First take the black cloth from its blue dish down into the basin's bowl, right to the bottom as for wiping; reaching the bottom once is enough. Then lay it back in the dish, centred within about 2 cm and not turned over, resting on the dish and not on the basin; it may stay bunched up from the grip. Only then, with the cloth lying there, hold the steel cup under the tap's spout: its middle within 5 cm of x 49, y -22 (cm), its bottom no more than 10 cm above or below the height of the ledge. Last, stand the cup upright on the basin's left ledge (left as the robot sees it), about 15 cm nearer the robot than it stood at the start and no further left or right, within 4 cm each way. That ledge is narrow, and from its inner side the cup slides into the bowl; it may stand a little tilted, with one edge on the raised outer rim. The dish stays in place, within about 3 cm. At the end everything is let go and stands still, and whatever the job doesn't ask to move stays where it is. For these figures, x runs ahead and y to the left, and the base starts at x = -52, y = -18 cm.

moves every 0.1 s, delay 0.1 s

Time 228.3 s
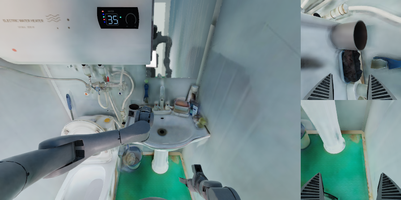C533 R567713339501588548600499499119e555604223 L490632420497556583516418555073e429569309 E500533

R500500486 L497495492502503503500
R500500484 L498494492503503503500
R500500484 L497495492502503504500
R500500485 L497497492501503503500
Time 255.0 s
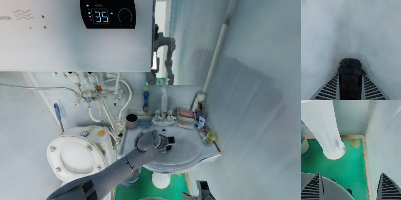C532 R564713314501587548600500498119e551598201 L526676372533584544508544411043e436595282 E500533

L498502497
L498502497
L498501498
L499501499
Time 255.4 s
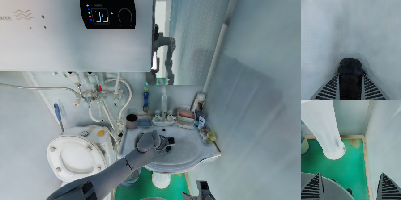C532 R564713314501587548600500498119e551598201 L526676371533584544508544411043e436596281 E500533

hold
hold
L499501498
L499501498
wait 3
L499501500
L499502500
hold
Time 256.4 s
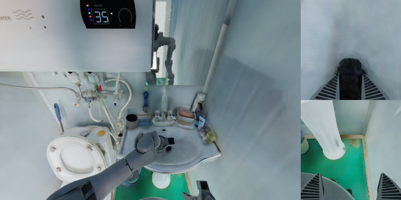C532 R564713314501587548600500498119e551598201 L526677371533583544508545411043e436596281 E500533

L499502499
L499503498
L499503498
L499502499
